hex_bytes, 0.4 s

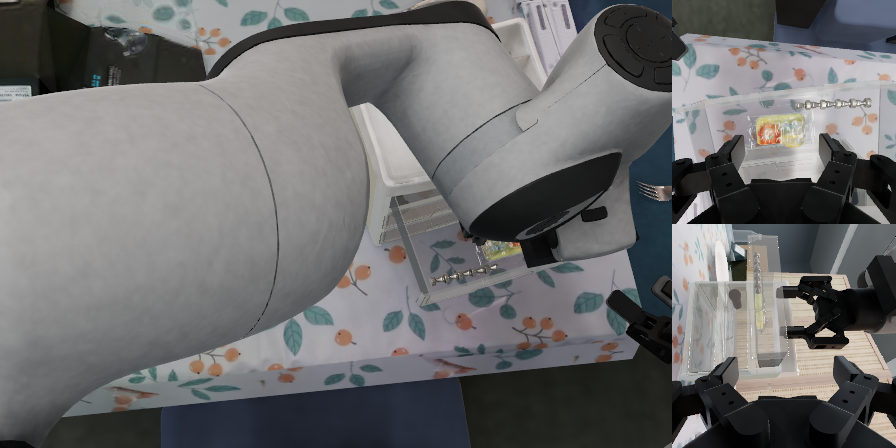R 327 691 171, -76 -14 64, 11 -99 -9, 85. L 192 670 238, 0 100 -1, -98 0 -20, 66. Camera 858, 0 94 34, 100 0 0

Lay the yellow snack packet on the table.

8008008008008008000057FE7FA801800800800389
